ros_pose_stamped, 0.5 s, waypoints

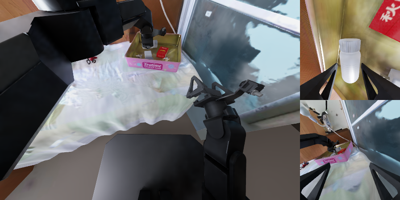R 432 -175 92, 100 2 3, 3 -95 -32, 99. L 823 47 38, 58 -1 -82, -81 -8 -58, 61. Base. Camera 216 24 326, 51 1 -86, 1 -100 0
right_pose: {position: {x: 0.4317, y: -0.1752, z: 0.0919}, orientation: {x: -0.688, y: 0.107, z: -0.707, w: 0.126}}
right_gripper: {position: 0.0994}
left_pose: {position: {x: 0.8231, y: 0.0474, z: 0.0379}, orientation: {x: -0.701, y: 0.646, z: -0.225, w: 0.203}}
left_gripper: {position: 0.0611}
base: {forward: 0.0000, left: 0.0000, turn_left: 0.000}

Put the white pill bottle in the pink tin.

right_pose: {position: {x: 0.4317, y: -0.1752, z: 0.0916}, orientation: {x: -0.688, y: 0.107, z: -0.707, w: 0.126}}
left_pose: {position: {x: 0.8015, y: 0.0418, z: 0.0465}, orientation: {x: -0.706, y: 0.648, z: -0.206, w: 0.198}}
left_gripper: {position: 0.0621}
